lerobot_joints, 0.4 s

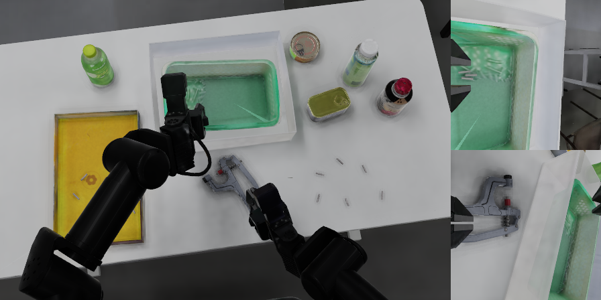R joints 0 -26 40 -102 -32 30 -20, 403 -60 42, 70 32 -64, 42 -91 0, 3. L joints -41 17 -48 -71 77 37 42, 595 69 120, 61 -13 -78, -4 -99 14, 23. Camera 144 24 1368, 27 -2 -96, -7 -100 0
{"right_j1.pos": 0.0, "right_j2.pos": -26.5, "right_j3.pos": 40.0, "right_j4.pos": -102.3, "right_j5.pos": -31.6, "right_j6.pos": 30.1, "right_j7.pos": -20.4, "right_grip.pos": 3, "left_j1.pos": -41.3, "left_j2.pos": 17.1, "left_j3.pos": -47.8, "left_j4.pos": -71.4, "left_j5.pos": 76.6, "left_j6.pos": 37.2, "left_j7.pos": 41.9, "left_grip.pos": 21}

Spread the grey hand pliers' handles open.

{"right_j1.pos": 0.1, "right_j2.pos": -26.5, "right_j3.pos": 40.1, "right_j4.pos": -101.9, "right_j5.pos": -31.5, "right_j6.pos": 29.7, "right_j7.pos": -20.3, "right_grip.pos": 2, "left_j1.pos": -36.0, "left_j2.pos": 22.9, "left_j3.pos": -42.2, "left_j4.pos": -82.4, "left_j5.pos": 91.3, "left_j6.pos": 38.7, "left_j7.pos": 57.7, "left_grip.pos": 22}
